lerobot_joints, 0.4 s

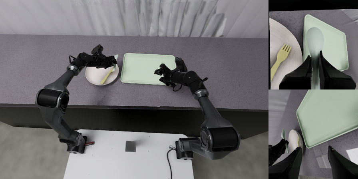R joints 7 76 -57 47 41 17, 338 -147 145, 55 55 -63, -34 -54 -77, 50. L joints -7 98 -76 -50 41 13, 439 124 115, 51 -56 -65, -3 -77 64, 18. Camera -151 -37 800, 51 3 -86, 5 -100 -1
{"right_j1.pos": 6.6, "right_j2.pos": 75.5, "right_j3.pos": -56.7, "right_j4.pos": 47.4, "right_j5.pos": 41.4, "right_j6.pos": 17.3, "right_grip.pos": 50, "left_j1.pos": -6.9, "left_j2.pos": 98.4, "left_j3.pos": -76.1, "left_j4.pos": -50.3, "left_j5.pos": 41.5, "left_j6.pos": 13.2, "left_grip.pos": 18}

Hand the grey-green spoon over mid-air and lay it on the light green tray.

{"right_j1.pos": 7.8, "right_j2.pos": 85.1, "right_j3.pos": -70.9, "right_j4.pos": 72.8, "right_j5.pos": 53.1, "right_j6.pos": 26.4, "right_grip.pos": 45, "left_j1.pos": -12.0, "left_j2.pos": 99.1, "left_j3.pos": -80.1, "left_j4.pos": -67.5, "left_j5.pos": 43.0, "left_j6.pos": -5.2, "left_grip.pos": 0}
